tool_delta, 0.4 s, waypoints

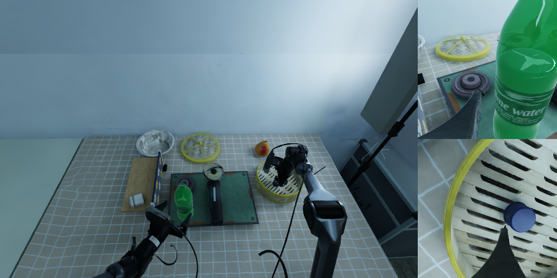R 334 837 587, 0 98 20, 42 -18 89, 50. L -107 763 386, 45 22 87, 89 1 -46, 98. Camera 925, 1 71 71, 100 -1 0

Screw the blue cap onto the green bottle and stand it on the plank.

R498498543508496500499 L501499558499503500500
